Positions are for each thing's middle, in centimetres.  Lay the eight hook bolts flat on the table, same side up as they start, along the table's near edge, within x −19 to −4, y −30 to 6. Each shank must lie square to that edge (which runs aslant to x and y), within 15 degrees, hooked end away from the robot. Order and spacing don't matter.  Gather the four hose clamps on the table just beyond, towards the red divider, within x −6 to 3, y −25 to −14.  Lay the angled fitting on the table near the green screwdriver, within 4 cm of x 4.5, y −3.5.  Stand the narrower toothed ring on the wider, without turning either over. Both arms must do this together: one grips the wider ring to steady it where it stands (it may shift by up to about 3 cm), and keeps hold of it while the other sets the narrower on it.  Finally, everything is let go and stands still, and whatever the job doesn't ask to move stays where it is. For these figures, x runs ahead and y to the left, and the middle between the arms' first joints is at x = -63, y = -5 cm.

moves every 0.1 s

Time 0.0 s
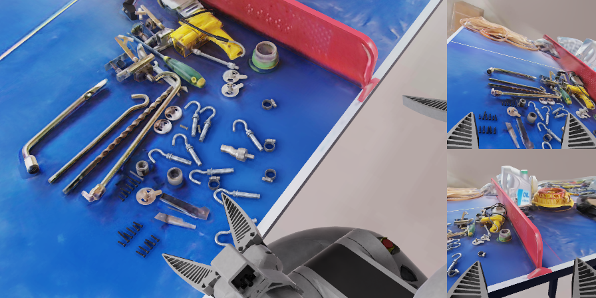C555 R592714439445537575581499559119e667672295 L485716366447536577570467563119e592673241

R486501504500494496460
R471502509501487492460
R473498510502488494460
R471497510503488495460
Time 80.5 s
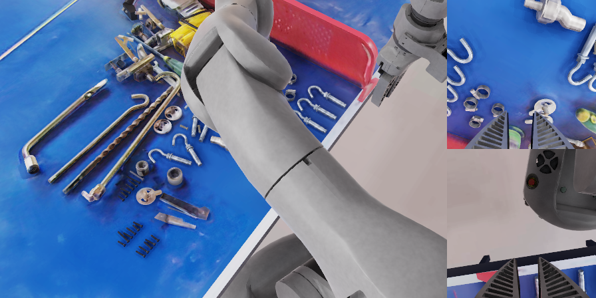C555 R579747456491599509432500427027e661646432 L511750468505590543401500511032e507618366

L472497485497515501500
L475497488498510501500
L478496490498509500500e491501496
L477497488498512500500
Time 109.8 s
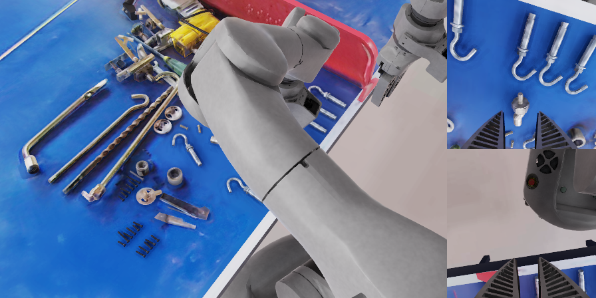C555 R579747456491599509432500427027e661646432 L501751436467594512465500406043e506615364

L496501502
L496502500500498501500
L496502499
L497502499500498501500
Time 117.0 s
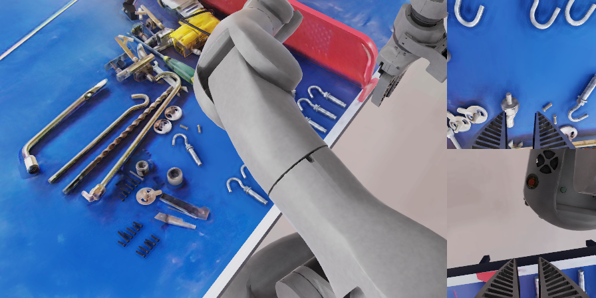C555 R579747456491599509432500427027e661646432 L493751455474594521436499423038e510620367

L485489478499509498500
L484495472498512497500
L486496477498509498500
L487496479498508498500e477491482
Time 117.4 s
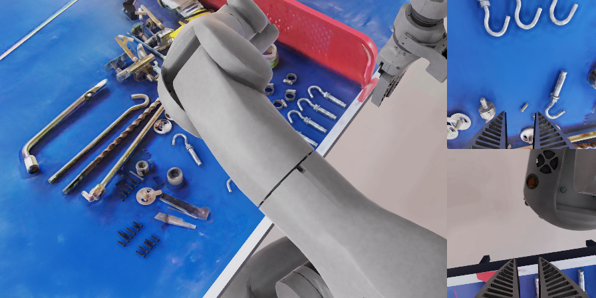C555 R579747456491599509432500427027e661646432 L488750446479595522426499433038e501613361

L488497477498510498500e477492481
L488499476498509497500
L493498486499505498500
L494501490499504499500
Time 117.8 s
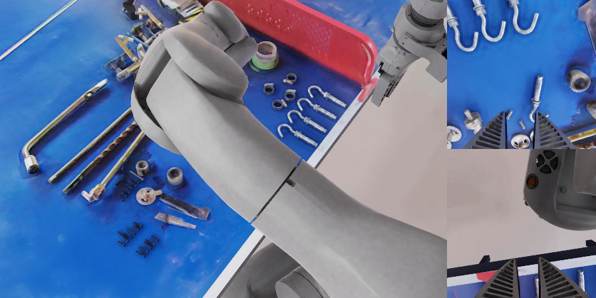C555 R579747456491599509432500427027e661646432 L484750438484596522419499442038e494611356

L495504490499504499500
L494505489499504499500
L495503492500503500500
L496502493500503500500
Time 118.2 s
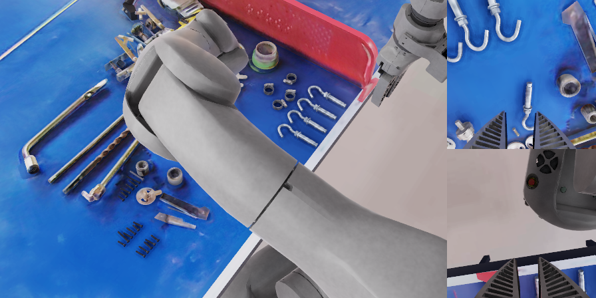C555 R579747456491599509432500427027e661646432 L483752435485597521416499446038e493611354

L497501496
L497501496499502499500
L498502495
L496502495500502500500
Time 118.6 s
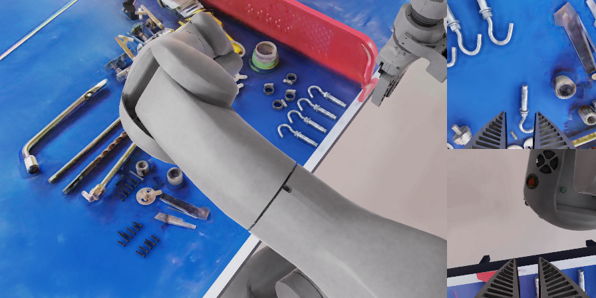C555 R579747456491599509432500427027e661646432 L482753433487597521414499449038e492611353

L497502495
L498500498
L499499501
L499498502
L499498501
L499498501
L499499501
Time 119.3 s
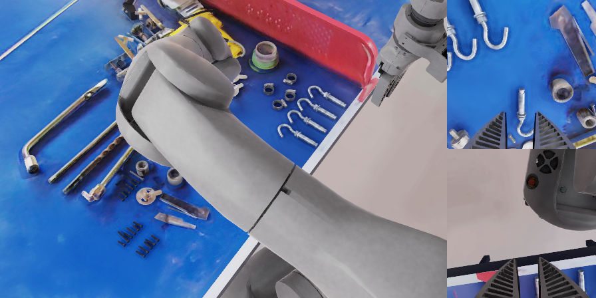C555 R579747456491599509432500427027e661646432 L481754432487597521414499450038e491611353

L499499501
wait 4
L499506500499500500488
L499511500499500500488
L502514499499500499495
